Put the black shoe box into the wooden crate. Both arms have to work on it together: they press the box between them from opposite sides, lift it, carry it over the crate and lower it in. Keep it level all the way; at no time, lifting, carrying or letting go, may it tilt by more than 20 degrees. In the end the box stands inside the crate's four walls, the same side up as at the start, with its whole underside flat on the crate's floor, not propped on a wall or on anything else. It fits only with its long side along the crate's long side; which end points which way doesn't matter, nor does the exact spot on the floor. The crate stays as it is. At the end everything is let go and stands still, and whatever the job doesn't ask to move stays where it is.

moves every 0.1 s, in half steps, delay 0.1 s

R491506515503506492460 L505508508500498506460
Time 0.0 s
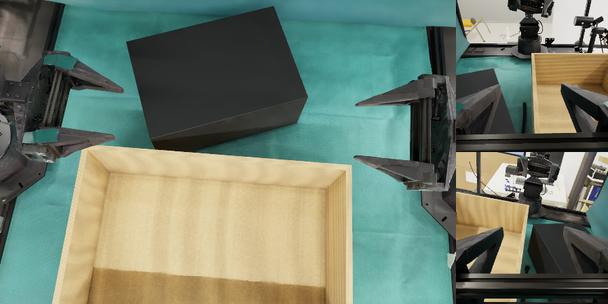C573 R542633298400500506506480598067 L460638307599505490490498400067

R482512529505512486460 L509516513501494514460
R472514552508518475460 L514526525504490524460
R467514567508522469466 L519528533502486528466
R468518575509522465478 L517526537502486530478
R470520577507520463500 L515524539502486530500
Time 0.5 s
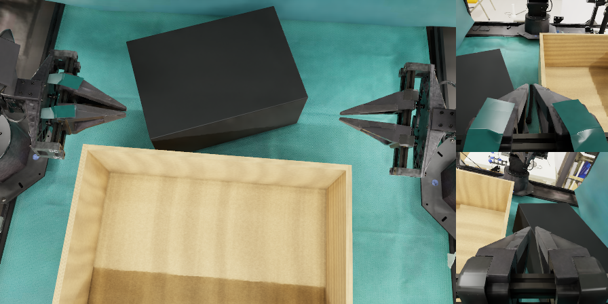C573 R538640309404520518512472595000 L462646312597523497497498400000

R480508550504512478500 L512510525501490518500
R484510549504510476500 L510512525501490518500
R482514558504510470500 L508514529502490522500
R486506547502508478500 L506508524501492516500
R488510551498508476500 L504510526499490518500
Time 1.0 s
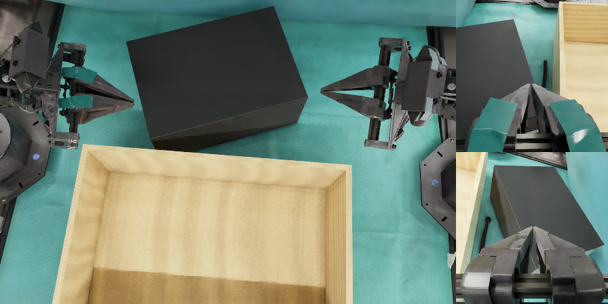C573 R534647321414542528513465593000 L462652317591540504505500400000

R486516557498506470500 L502514528500490524500
R492510547498506478500 L504506524499492518500
R494512551494504476500 L500508526497490518500
R492516557494500470500 L498512530498490522500
R496510546494502478500 L500506524499492516500
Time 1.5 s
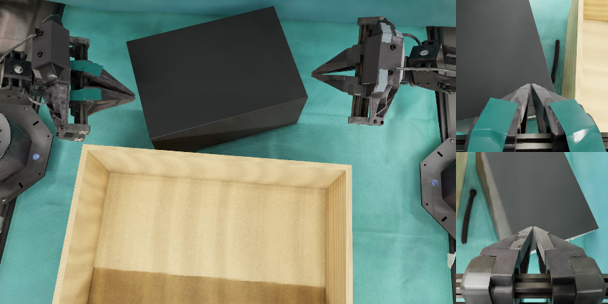C573 R533653332426562527505465593000 L461657322583556509511500401000

R498510550490500479500 L498506526497492518500
R498516554486494473500 L494510527498490522500
R503524568480490469500 L488514533496488526500
R507522572478488472500 L486514533496488528500
R503506544483492483500 L492504523497490518500
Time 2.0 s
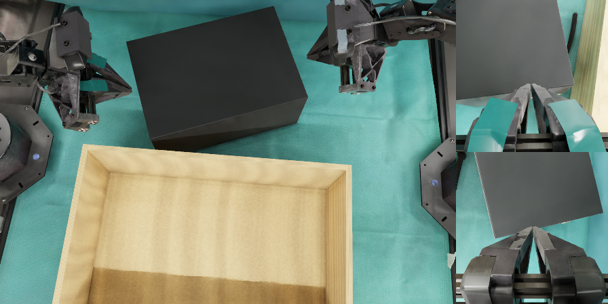C573 R534661344443580515492476597000 L458662328569571513519500402000

R505500538483490489500 L493500519497492514500
R503496536483484493500 L493498519495492514500
R507498542481486493500 L492500521495492516500
R504492530488494499500 L495496514499494510500
R502488522490492503500 L497492510498496506500
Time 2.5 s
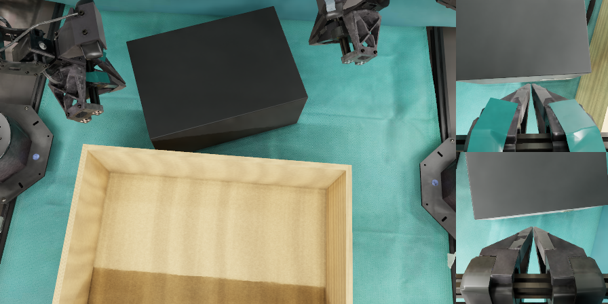C573 R537665353450587499483491598000 L455665331558580515524501403000

R499484518490490505500 L497492510498496506500
R504484520490492503500 L497492512498496506500
R504482520492494505500 L499490512498496506500
R501482516494492504500 L499490510
R501482516494492504500 L501492508498498504500
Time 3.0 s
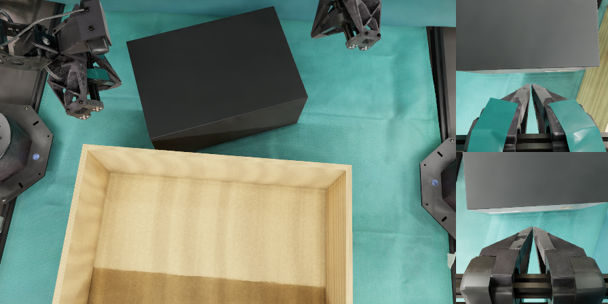C573 R538667356451586489476498597000 L453666333552584515526501403000

R501484516494494504500 L501490508498498504500
R501482512496494504500 L501490510
R498480506 L503490508
R496478502 L506486506
R494478500 L506486504
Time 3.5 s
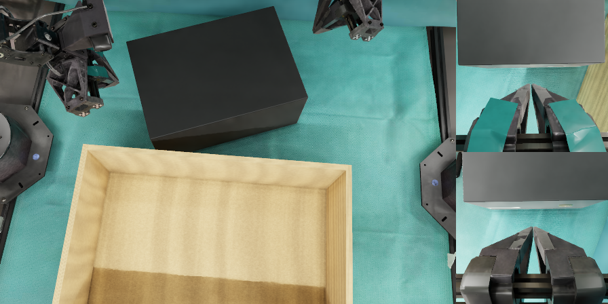C573 R539667358452586484473502596000 L452667334549586514527500404000

R494478500 L506486504
R496484500 L508486503
R498486500 L506490502
R500488500 L502494502
R500490500
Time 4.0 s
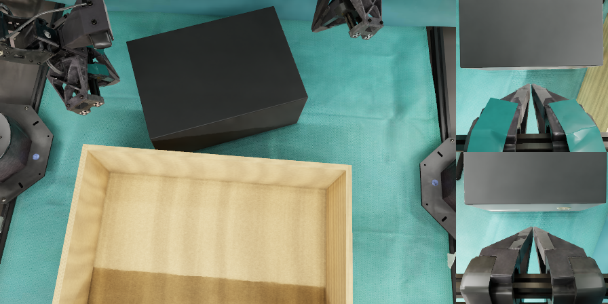C573 R538666358450585484472502596000 L453665334550585514527500404000

R500492500
R500496500
hold
hold
hold
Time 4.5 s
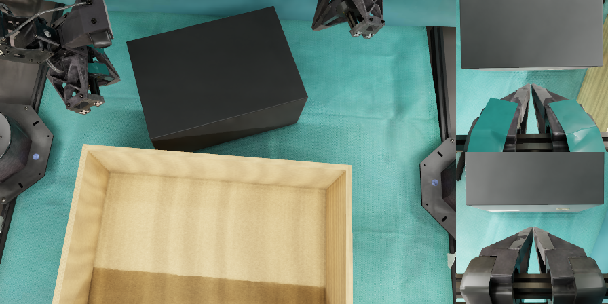C573 R538665358450585485472501596000 L453665334550585514527500404000

hold
R494526498 L502524500
R488550497 L504550502
R483578493 L504576502
R481596487496500496500 L500590500
R478600480494498496500 L498590500
R478588480494498496500 L500580500
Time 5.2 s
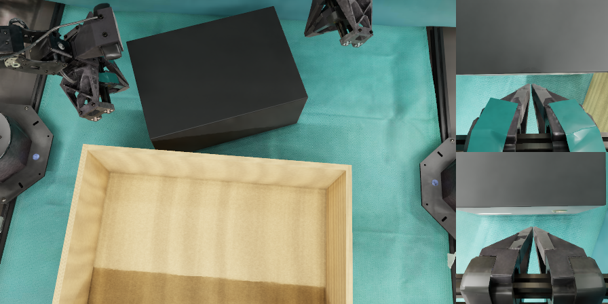C573 R535676360448584487473498596000 L455677335552584515527500404000

R483580481494500496500 L502570502
R484556479494498496500 L502546502
R486538479496498496500 L502528502
R482522475496498496500 L504514500
R478518470496498494500 L510504501
